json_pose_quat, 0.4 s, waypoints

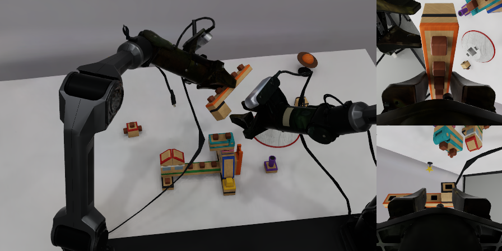R 273 -58 251, 65 61 -45, -71 70 -6, 44. L 354 -35 271, -2 -83 -56, 52 47 -71, 31. Camera -489 151 1047, 68 -7 -73, -11 -99 0
{"right": {"position": [0.273, -0.058, 0.251], "rotation": [0.494, -0.344, 0.779, 0.177], "gripper": 0.044}, "left": {"position": [0.354, -0.035, 0.271], "rotation": [0.121, 0.243, 0.848, -0.456], "gripper": 0.031}}

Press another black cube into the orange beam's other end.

{"right": {"position": [0.369, -0.178, 0.168], "rotation": [0.433, -0.208, 0.872, 0.099]}, "left": {"position": [0.356, -0.038, 0.262], "rotation": [0.114, 0.233, 0.840, -0.477], "gripper": 0.000}}
